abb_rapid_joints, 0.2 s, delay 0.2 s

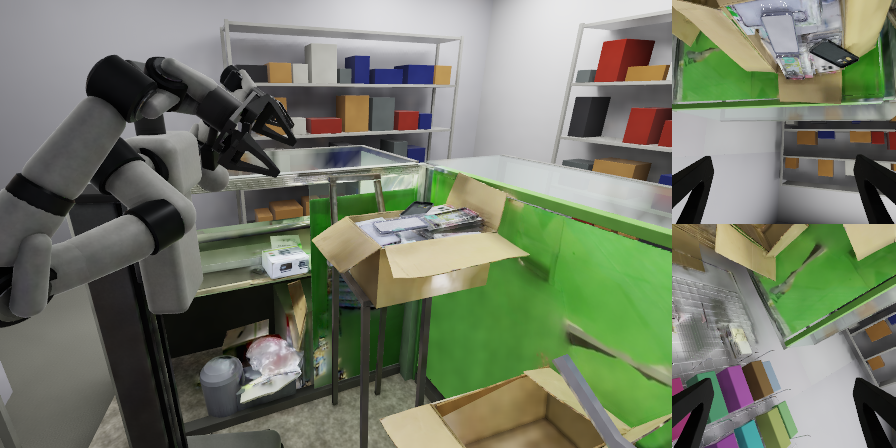R joints 41 75 125 -137 31 -38 -91, 325 -248 400, 79 3 -62, 28 88 40, 89. L joints 44 86 126 -125 29 -67 -91, 321 249 406, 79 -6 -61, 3 100 -5, 89. Torso joints 720. Base. Camera 362 -835 492, 8 94 -34, 100 -9 0
T_ROB_R: MoveAbsJ [40.8,75.4,125.3,-136.9,30.6,-38.1,-90.8], vmax, fine, tool0;
T_ROB_R: g_MoveTo 88.9;
T_ROB_L: MoveAbsJ [43.7,85.9,126.1,-125.3,29.1,-67.4,-91.1], vmax, fine, tool0;
T_ROB_L: g_MoveTo 89.2;
Set_torso [720.0];
Set_base [0.0,0.0,0.0];

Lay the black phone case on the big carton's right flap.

Set_base [19.1,5.5,-1.5];
